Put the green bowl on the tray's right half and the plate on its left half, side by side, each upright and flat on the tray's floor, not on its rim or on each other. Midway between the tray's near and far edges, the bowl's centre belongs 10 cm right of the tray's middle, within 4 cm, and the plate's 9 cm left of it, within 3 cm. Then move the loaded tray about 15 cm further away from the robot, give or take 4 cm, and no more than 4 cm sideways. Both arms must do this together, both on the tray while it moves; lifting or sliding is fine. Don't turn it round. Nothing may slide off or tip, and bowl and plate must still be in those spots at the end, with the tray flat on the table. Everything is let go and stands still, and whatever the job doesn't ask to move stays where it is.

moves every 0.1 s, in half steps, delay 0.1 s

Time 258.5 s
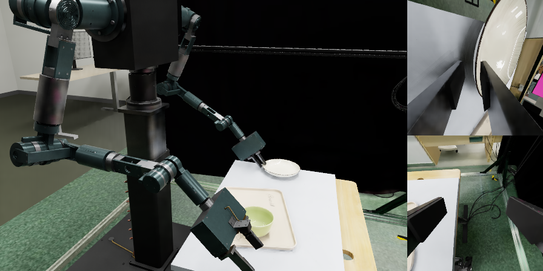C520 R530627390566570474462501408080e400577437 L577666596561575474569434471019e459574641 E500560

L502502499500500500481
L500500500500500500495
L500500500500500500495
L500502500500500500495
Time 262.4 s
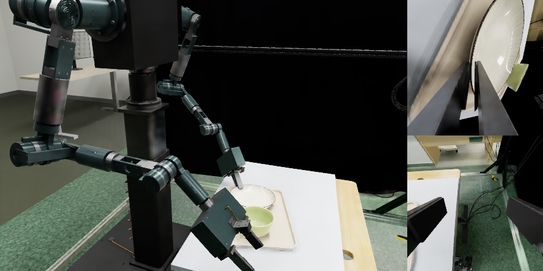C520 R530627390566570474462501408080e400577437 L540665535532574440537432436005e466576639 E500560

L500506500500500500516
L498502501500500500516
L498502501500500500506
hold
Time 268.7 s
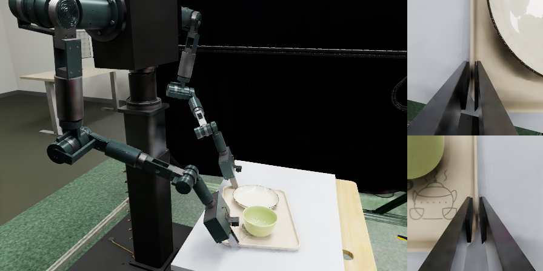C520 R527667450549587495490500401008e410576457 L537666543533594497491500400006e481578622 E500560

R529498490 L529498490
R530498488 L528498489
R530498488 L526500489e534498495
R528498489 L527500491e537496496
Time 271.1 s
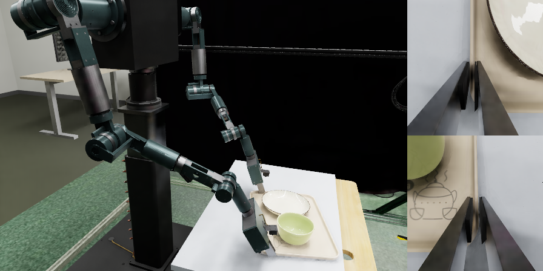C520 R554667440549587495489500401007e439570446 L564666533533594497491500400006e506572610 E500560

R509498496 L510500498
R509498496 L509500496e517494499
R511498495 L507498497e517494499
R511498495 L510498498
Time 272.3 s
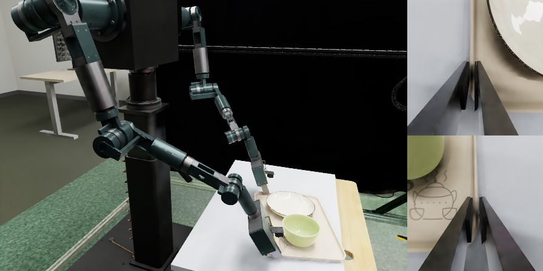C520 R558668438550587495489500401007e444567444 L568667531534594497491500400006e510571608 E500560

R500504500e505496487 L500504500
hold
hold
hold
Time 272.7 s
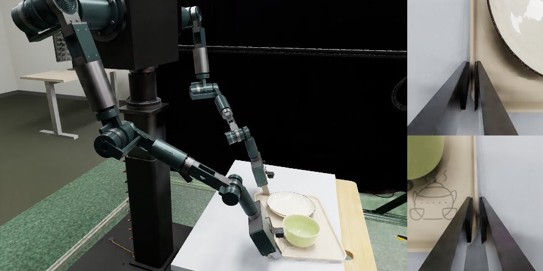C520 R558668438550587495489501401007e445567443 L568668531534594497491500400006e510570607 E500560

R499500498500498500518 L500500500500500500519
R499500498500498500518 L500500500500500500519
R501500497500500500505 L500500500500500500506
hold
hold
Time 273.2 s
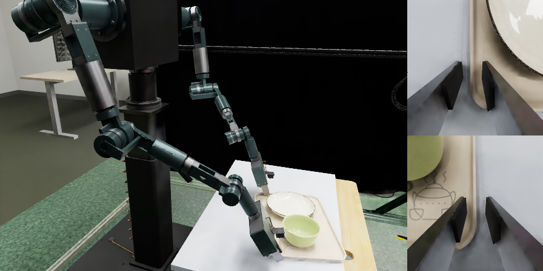C520 R559668438550587495490500400024e444567443 L568668531534594497490501401024e510571608 E500560

hold
R498474501 L499474503
R496448500 L497448503
R481428497 L489428515
R469410493 L484410524
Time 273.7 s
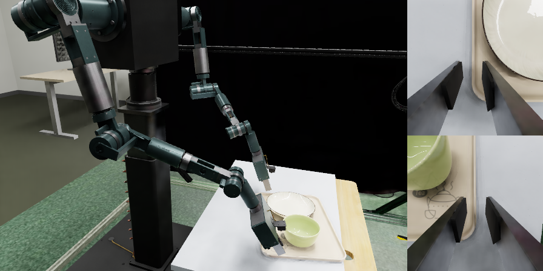C520 R558657437550587495490500400024e439570442 L568656533535594497490501400024e510571612 E500560

R462418492 L478418531
R459426491 L476426531
R476458495 L486460519
R495494498 L497492503e488504503
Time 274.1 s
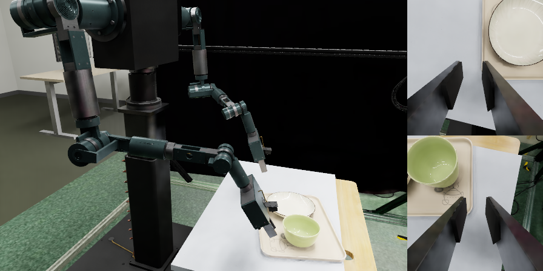C520 R551642435550586495490500400024e429573441 L564642539535594497491501400024e508573620 E500560

L498500501e490504497
hold
hold
hold
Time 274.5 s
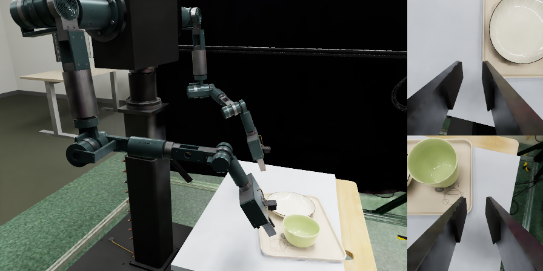C520 R550642435550586495490500400024e428573440 L564642539534594497490501400024e507574620 E500560

hold
hold
hold
hold
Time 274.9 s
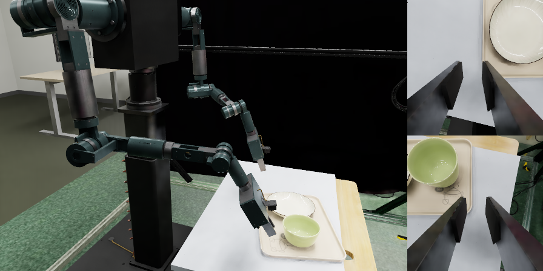C520 R550642435550586495490500400024e428573440 L564642539534594497490501400024e507574620 E500560

hold
hold
hold
hold
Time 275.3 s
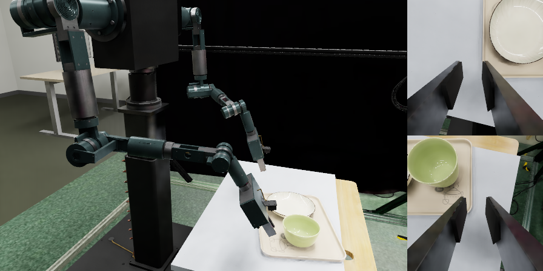C520 R550642435550586495490500400024e428573440 L564642539534594497490501400024e507574620 E500560

hold
hold
hold
hold
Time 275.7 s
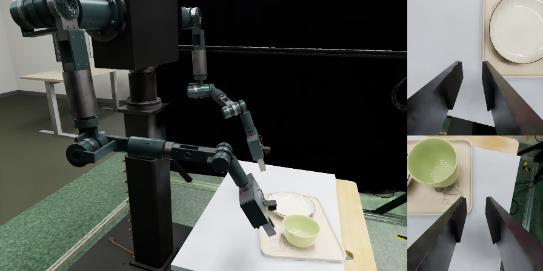C520 R550642435550586495490500400024e428573440 L564642539534594497490501400024e507574620 E500560

done
